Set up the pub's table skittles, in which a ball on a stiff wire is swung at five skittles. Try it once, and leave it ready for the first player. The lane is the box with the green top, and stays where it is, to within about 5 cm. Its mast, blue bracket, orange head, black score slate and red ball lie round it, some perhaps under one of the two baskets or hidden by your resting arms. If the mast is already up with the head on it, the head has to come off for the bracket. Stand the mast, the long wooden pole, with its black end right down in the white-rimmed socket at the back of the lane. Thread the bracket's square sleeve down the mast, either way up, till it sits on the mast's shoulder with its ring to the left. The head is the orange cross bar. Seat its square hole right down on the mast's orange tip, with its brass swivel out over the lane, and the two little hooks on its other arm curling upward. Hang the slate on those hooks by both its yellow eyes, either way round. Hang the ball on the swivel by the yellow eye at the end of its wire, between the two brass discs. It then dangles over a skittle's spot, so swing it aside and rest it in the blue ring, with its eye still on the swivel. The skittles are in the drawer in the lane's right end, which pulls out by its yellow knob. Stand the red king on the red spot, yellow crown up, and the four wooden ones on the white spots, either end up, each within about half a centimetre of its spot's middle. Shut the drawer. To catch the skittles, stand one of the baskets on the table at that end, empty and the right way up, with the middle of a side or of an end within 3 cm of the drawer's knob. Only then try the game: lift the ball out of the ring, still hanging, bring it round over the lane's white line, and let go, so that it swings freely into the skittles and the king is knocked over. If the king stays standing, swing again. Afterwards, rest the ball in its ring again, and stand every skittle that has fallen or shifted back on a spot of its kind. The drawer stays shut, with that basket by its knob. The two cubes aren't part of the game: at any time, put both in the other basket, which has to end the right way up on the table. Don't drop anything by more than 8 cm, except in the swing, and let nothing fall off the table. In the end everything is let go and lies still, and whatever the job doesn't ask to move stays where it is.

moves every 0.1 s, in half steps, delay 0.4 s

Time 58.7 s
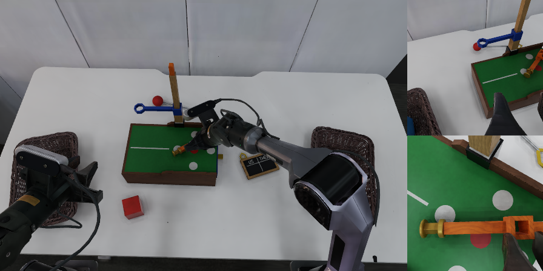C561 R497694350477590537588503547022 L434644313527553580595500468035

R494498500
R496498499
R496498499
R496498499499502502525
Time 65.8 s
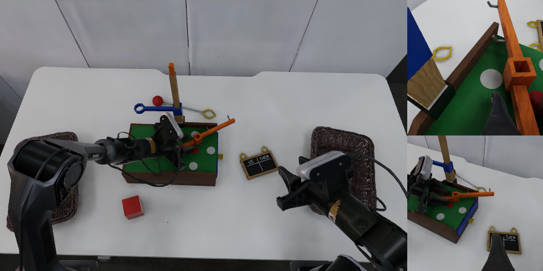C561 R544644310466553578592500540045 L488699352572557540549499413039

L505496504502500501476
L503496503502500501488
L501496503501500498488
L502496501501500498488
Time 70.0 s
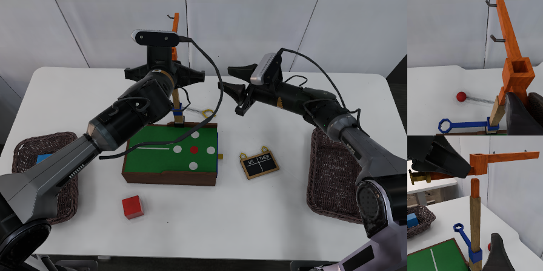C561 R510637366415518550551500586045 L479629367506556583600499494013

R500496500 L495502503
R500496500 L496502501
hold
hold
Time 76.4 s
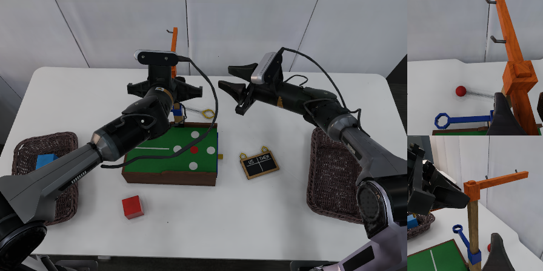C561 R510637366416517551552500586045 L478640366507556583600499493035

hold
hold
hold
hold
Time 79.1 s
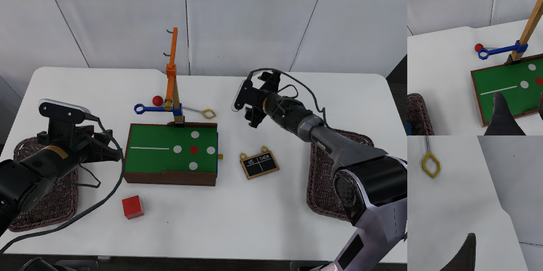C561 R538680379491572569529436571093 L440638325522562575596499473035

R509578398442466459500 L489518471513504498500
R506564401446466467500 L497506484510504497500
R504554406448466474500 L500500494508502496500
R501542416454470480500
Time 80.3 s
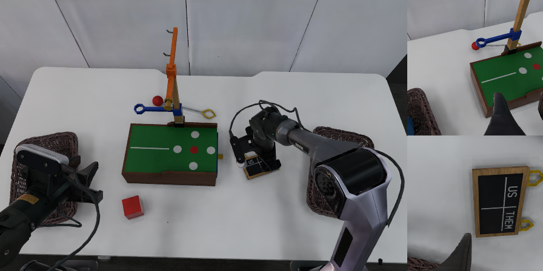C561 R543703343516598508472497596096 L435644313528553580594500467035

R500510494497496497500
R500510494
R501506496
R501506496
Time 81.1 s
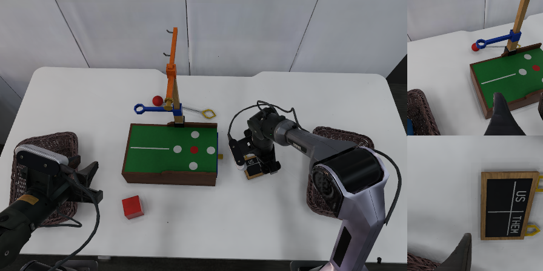C561 R542704342516598506470499595096 L435644313528553580594500467035

hold
hold
hold
hold
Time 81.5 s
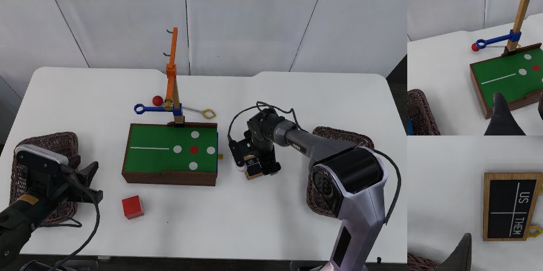C561 R542705341517598505470500595096 L435644313528553580594500467035

R505518504
R508536507
R511550510
R511552510
R512546508501504498500
R511530506
R509524505
R509522505
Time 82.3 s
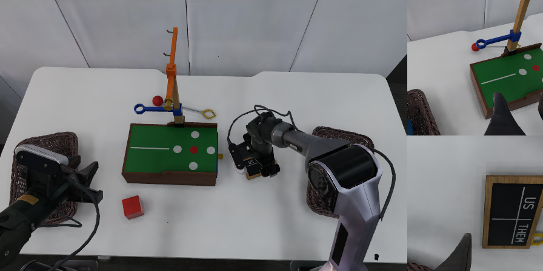C561 R543711341517598505467501595096 L435644313528553580594500467035

R509524505
R509522503
R509520503
R508520503
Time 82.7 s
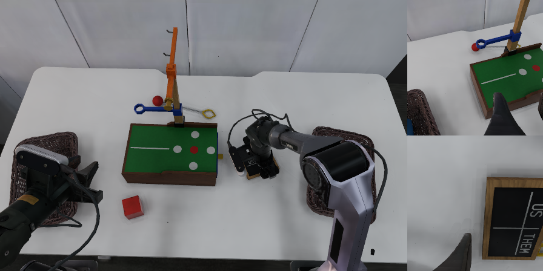C561 R544716342518598506467500595096 L435644313528553580594500467035

R508520503
R508516503
R508510501
R508506501
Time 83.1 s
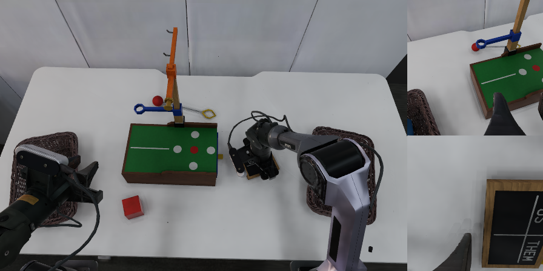C561 R544719342518598506467500595096 L435644313528553580594500467035

R506504500
R506504500
R506504500500504500460
R506502500500504500460
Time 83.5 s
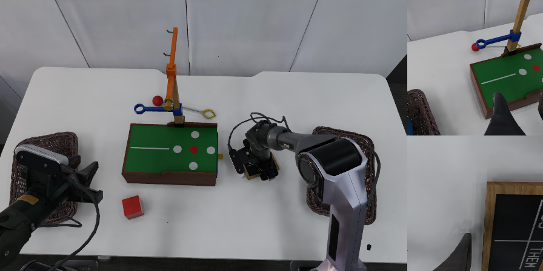C561 R544720343518598506467500595096 L435644313528553580594500467035

R504502501500502500460
R502502501500502500460
R502500501500500500460
R502500501500500500460
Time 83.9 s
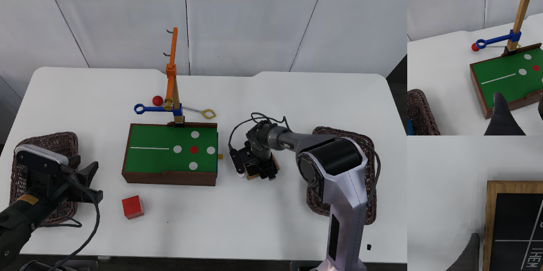C561 R545721343518598506469500595071 L435644313528553580594500467035

hold
hold
hold
hold
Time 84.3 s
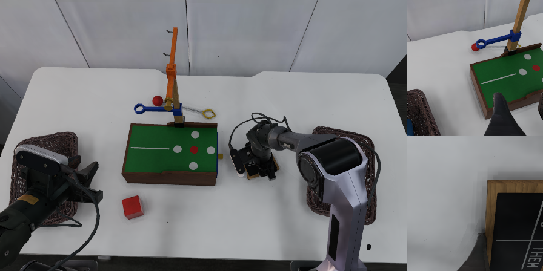C561 R545720343518598506469500595071 L435644313528553580594500467035

R500476500
R498450499
R498434499503518503490
R494424498504534508490
R490446499505554510490
R488468498504568512490
R486484497504574512490
R485488499504576512490
R484490499504578512490
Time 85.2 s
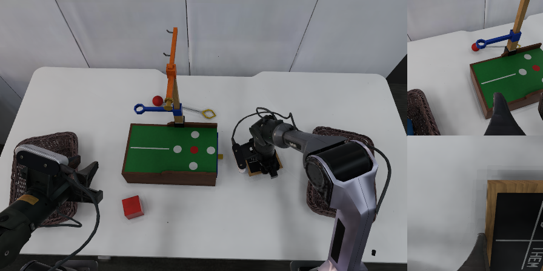C561 R546712342517598504483499599071 L435644313528553580594500467035

R484492499504578512490
R484494499502578511490
R484494499501576511490
R484494499501576509490
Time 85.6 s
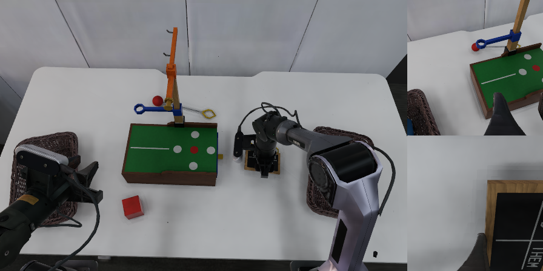C561 R546712342513599500525496597071 L435644313528553580594500467035

R484494499499576508490
R481494500499578508490
R481492500497578508490
R481492500497578508490
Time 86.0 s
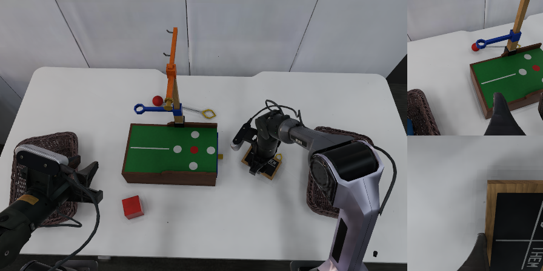C561 R545712341508600497563497577071 L435644313528553580594500467035

R481492500497578508490
R483492501496576507490
R483492501496576507490
R480492502494576506490
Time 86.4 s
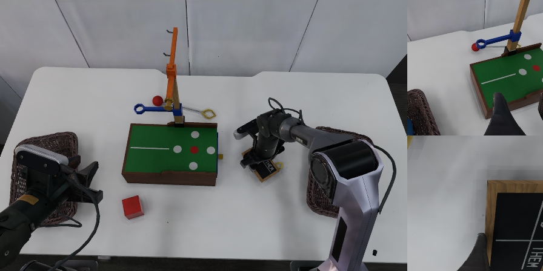C561 R544713340504600493590499543071 L435644313528553580594500467035

R480492502494576506490
R480492502494576506490
R480492502492578506490
R480490502492574506490
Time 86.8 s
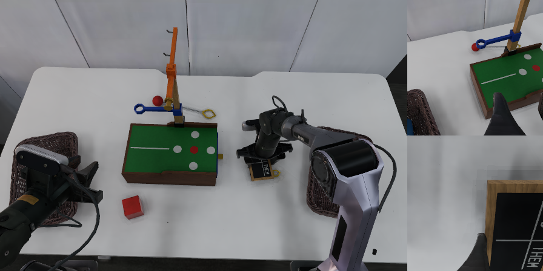C561 R543713340499600491600501501070 L435644313528553580594500467035

R480490502490572505490
R480494502492564506490
R480498504492558504490
R482518502495538503490
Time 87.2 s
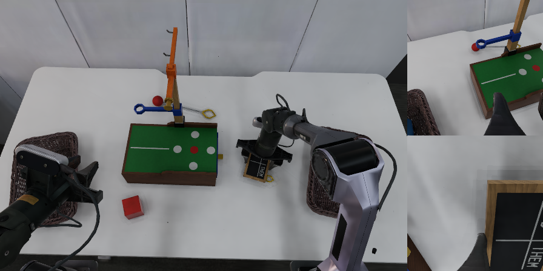C561 R541713340493599489591502459070 L435644313528553580594500467035

R486538504497520503490
R487538506501508504490
R489530507
R488512504
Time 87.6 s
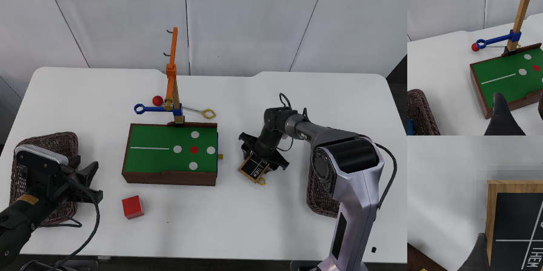C561 R540714339489598487573499431070 L435644313528553580594500467035

R489502501
R490498499
R490498499
R490498499499498502525
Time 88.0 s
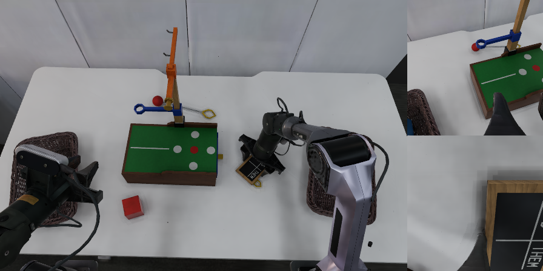C561 R540720340488598488570500428071 L435644313528553580594500467035

R489498496499498502525
R490498499499498502521
R494498500
R496498501
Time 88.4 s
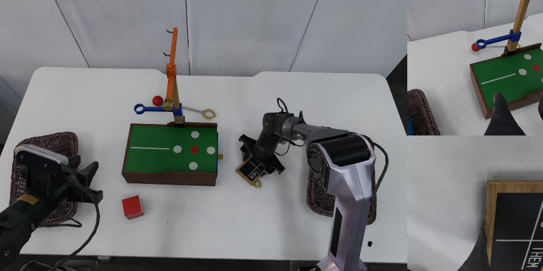C561 R540720340488598487569500428074 L435644313528553580594500467035

R497498501
hold
hold
hold
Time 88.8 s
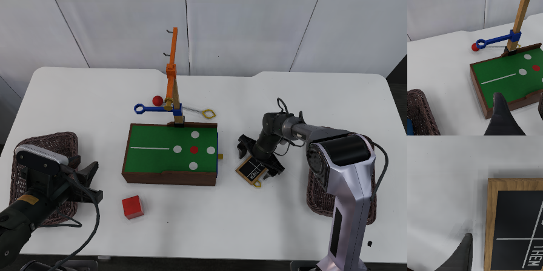C561 R539720340487598487569500428094 L435644313528553580594500467035

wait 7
R502482501
R505462504
R504436506503496499500
R506416508509494499500
R503400503520484496500
R501390498529472495500
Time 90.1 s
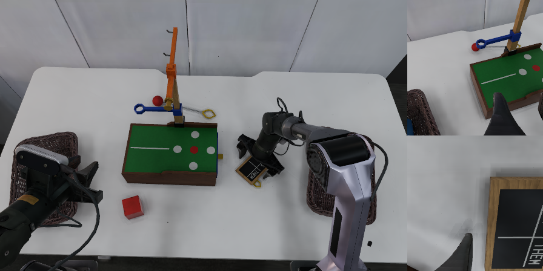C561 R539719340487598486570500429094 L435644313528553580594500467035

R500388487536464493500
R499388478541458491500
R501394473543458491500 L520508511491504501513
R501396471546456490500 L539516522485510501513
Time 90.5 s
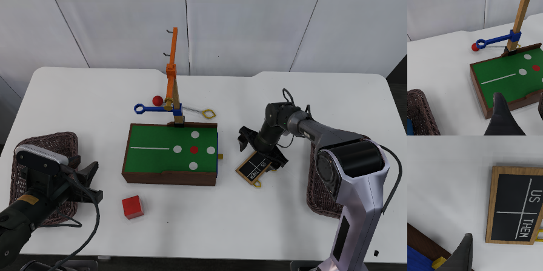C561 R538704342487599495575506434094 L435644313528553580594500467035

R504398470547458491500 L569532534475516504525
R505400468547458491500 L587542542472520507519
R508406465547458491500 L605556540469522511528
R509410461549458491500 L612566536470522513520
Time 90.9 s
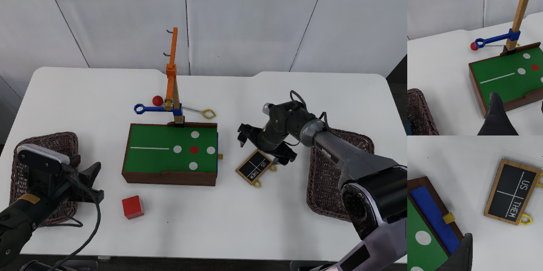C561 R537685337490599514588515456094 L437645314529556577594499465048

R510414457549460491500 L618578525471522516520
R511418455551460492500 L618584515473522516511
R514424454552462490500 L619584509478522516506
R514428452552462490500 L623578510482520515500
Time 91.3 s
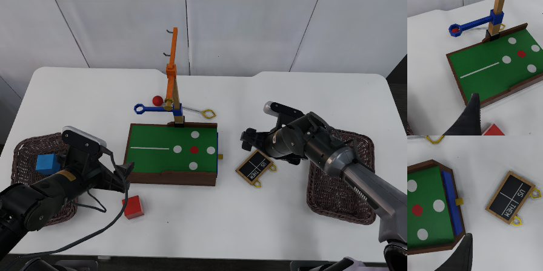C561 R538669330488593536596520482094 L452655320534571561589496454085

R515438455551464492500 L629564525490518511500
R515444456549466491500 L633550537496516507500
R513454462545470492500 L634542546499514502500
R512460466542474493500 L635538550503512499500
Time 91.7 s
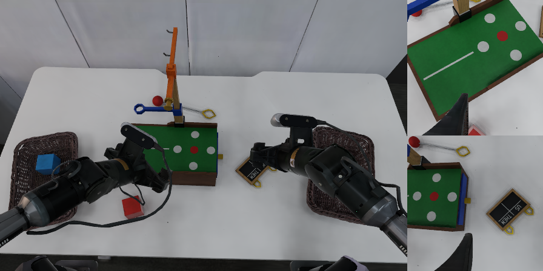C561 R540656322481581556598517509094 L471670322533584544583497444097

R512470472536478493500 L634546546503510499500
R508476475532480494500 L634554539503510499500
R506480481525484496500 L629564529503512499500
R505482485522488497500 L626570522504512499500
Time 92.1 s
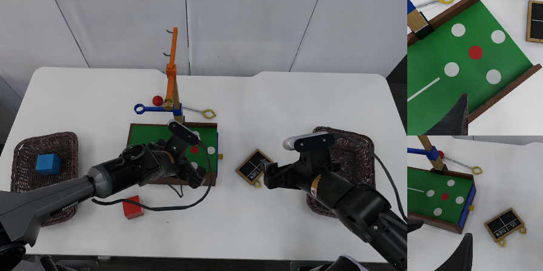C561 R542648314473566570595509529094 L493679329533586539578498438097

R503486492517492499500 L614570513504510499500
R499494497511496499500 L603568508503510499500
R497496501506498500500 L586562502503508499500
R499494504 L572554499503508499500
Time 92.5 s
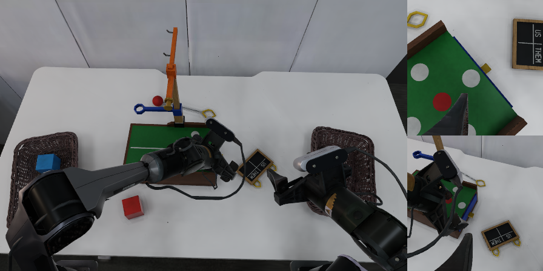C561 R544644310467557576592502538094 L513690335535586538575499434097

R501496503 L556544496503506499500
L546534495503506499500
L531518496
L520506496
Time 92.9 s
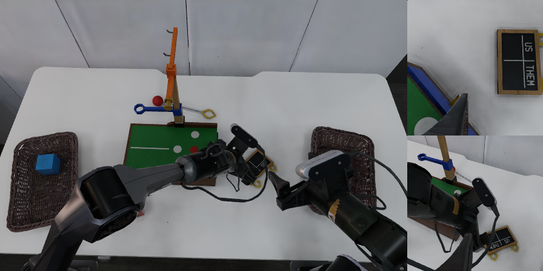C561 R544644310467555577592500540094 L527702336537586537572499430097

L514500496
L511498498
L510498497
L505500497
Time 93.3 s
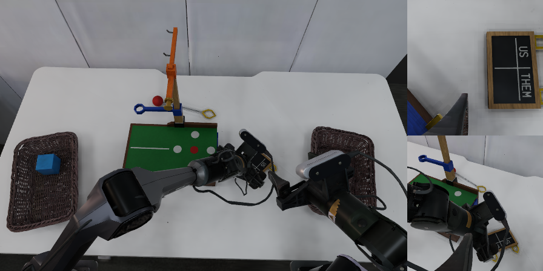C561 R544644310466554577592500540094 L532707336537586536571499429097

hold
hold
hold
hold
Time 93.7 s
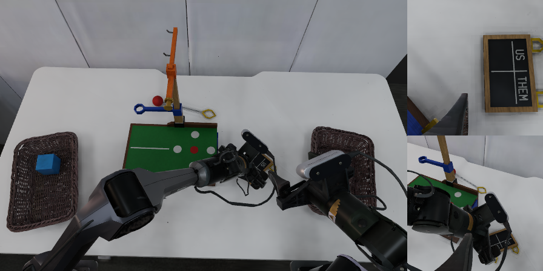C561 R544643310466553577592500540094 L533706336538585537570500429097

hold
L508514509
L518530517
L525542521
L522544522
L516538520
L506524515
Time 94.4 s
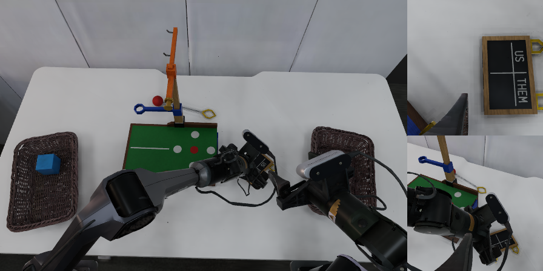C561 R544643310466553577592500540094 L535708337538585537570499429097

L502520513
L501518515
L499520515
L498518512
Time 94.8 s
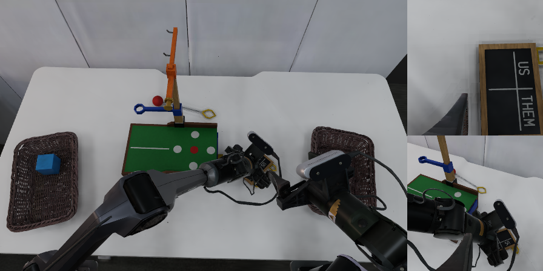C561 R544643310466553577592500540094 L539714339539584537569500428097

L496518511
L496518511
L498518512
L494514511
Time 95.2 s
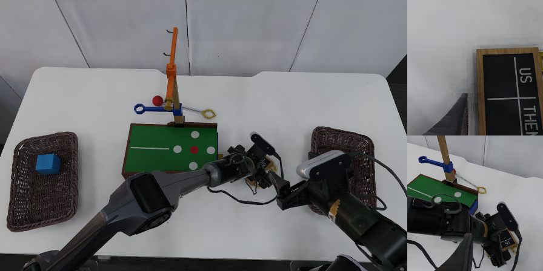C561 R544643310466553577592500540094 L541717340540584537569500428097

L493510508
L489504507
L489502507
L489502507
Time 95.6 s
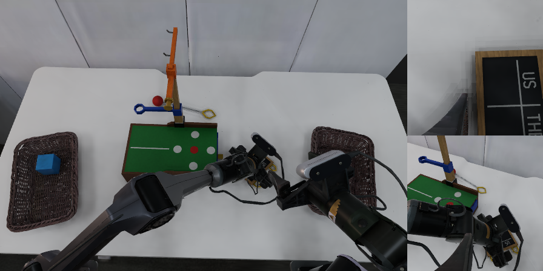C561 R544643310466553577592500540094 L543720341539584537569500427097

L489502507499498502460
L492502506499498502460
L495500503499500502460
L496500501499500502460
